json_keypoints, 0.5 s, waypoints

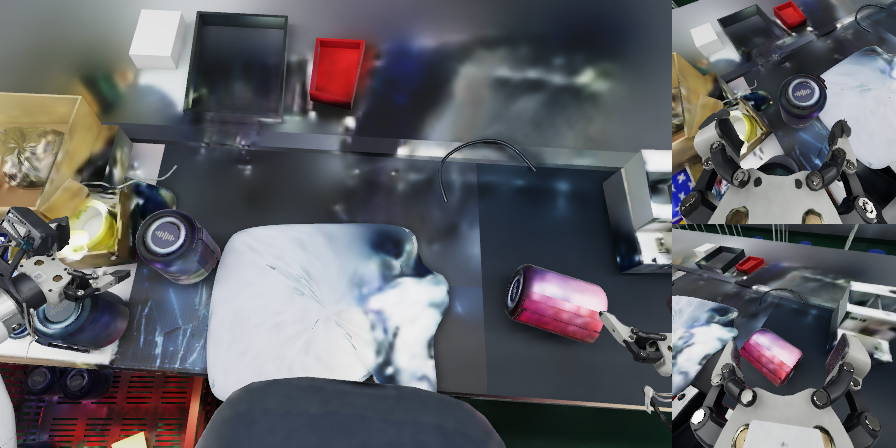R 357 -456 222, 90 36 -27, 37 -93 1, 120. L 381 391 214, 75 -45 -48, -53 -85 -2, 120. Camera 181 -4 912, 36 3 -93, 7 -100 0
{"right": {"points": [249.7, -498.9, 254.0, 331.3, -391.1, 221.6, 383.2, -521.3, 222.4]}, "left": {"points": [291.3, 445.7, 271.5, 344.6, 331.7, 212.6, 418.3, 450.9, 215.5]}}

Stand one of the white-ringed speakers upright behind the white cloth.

{"left": {"points": [327.9, 401.7, 267.7, 353.4, 288.9, 190.7, 443.7, 396.2, 191.0]}}
